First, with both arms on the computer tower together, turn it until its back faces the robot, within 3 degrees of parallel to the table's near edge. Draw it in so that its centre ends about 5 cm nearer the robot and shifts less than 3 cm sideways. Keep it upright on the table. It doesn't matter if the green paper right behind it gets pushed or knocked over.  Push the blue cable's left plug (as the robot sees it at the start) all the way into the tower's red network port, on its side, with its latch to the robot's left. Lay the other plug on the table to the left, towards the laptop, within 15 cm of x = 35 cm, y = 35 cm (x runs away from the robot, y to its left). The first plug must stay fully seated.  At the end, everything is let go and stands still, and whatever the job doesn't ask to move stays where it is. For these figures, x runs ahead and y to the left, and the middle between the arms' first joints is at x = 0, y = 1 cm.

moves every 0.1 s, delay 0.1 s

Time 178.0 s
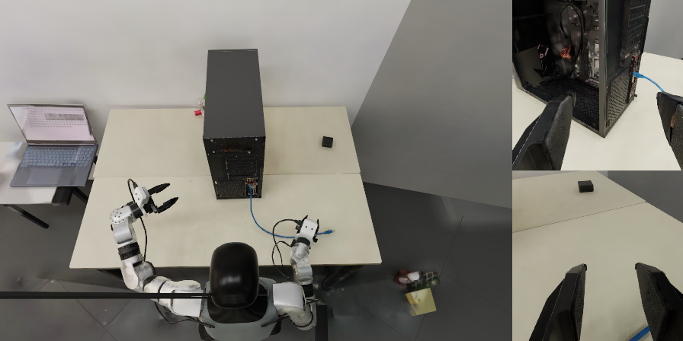C559 R557767356543529586590499456036e543764274 L434724365581507558559499419058e415734298

R505515483488518510500
R504515483488517509500
R505515483488517509500
R504516483488516510500
R504517484488516510500
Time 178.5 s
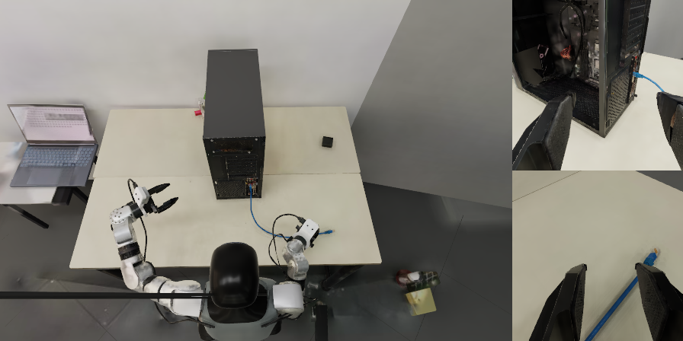C559 R559772350559548565574501433036e534767281 L434724365581507558559499419058e415734298

R504519488490512508500
R504517492492507506500
R503515495495504505500
R501512498496502505500
R499509499498501504500
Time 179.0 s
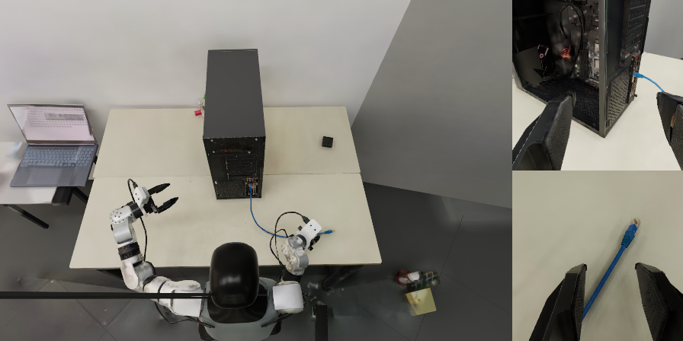C559 R561778347563561549562498422036e528767286 L434724365581507558559499419058e415734298

R500509500498500503500
R499509501
R501510501
R501507501500499502500
R501504500
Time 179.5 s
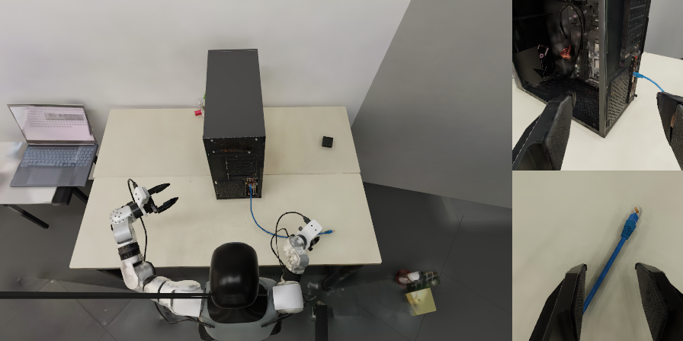C559 R562781347562563546561498421036e528767287 L434724365581507558559499419058e415734298

hold
hold
hold
R500503502
R500506504
R501506503
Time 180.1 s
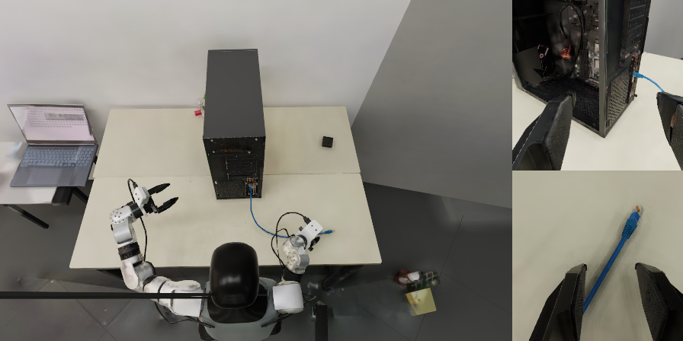C559 R561782347561564547562499422036e529767286 L434724365581507558559499419058e415734298

R502506503
R503506503
R502506503
R502506503
R502506502
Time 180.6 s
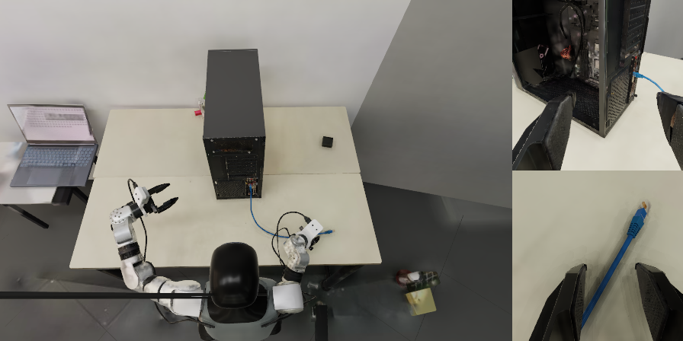C559 R562785348560565547562499421036e529767286 L434724365581507558559499419058e415734298

R502505502
R502506501
R503506501
R503506500
R502505500
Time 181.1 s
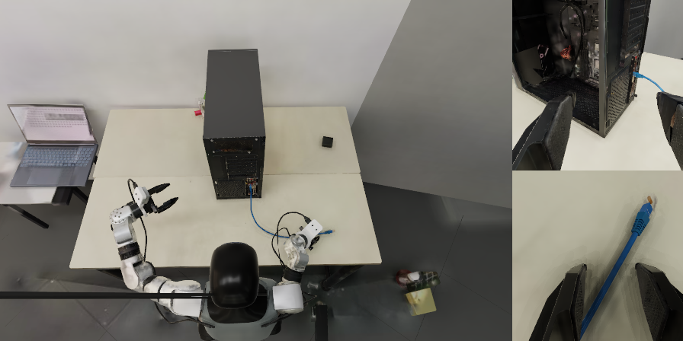C559 R563788349560565547562499421036e530767286 L434724365581507558559499419058e415734298

R501504500
R501504500
R501504500
R501504499
R501505499
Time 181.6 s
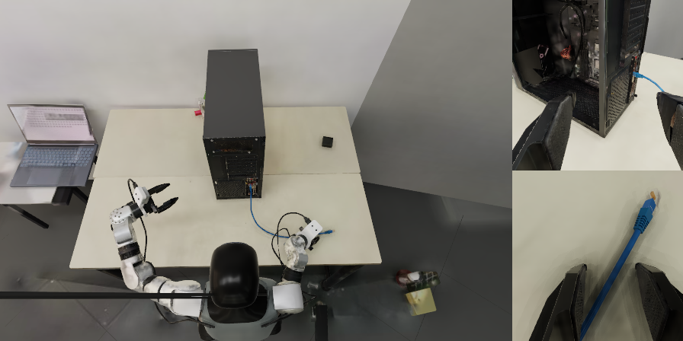C559 R563789350561564547562500421036e530767286 L434724365581507558559499419058e415734298

R501506498
R500500500500500500500
R500500500
hold
hold
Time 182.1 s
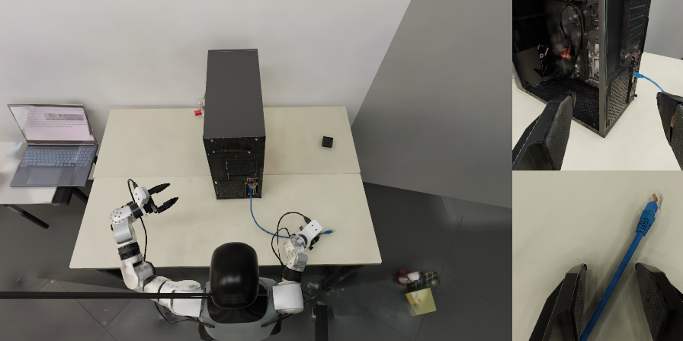C559 R563789350561563548562500421036e530767286 L434724365581507558559499419058e415734298

R499500500500500500494
R499500500500500500494
R500500500501500500488
R500500500501500500488
R500500499500500500488
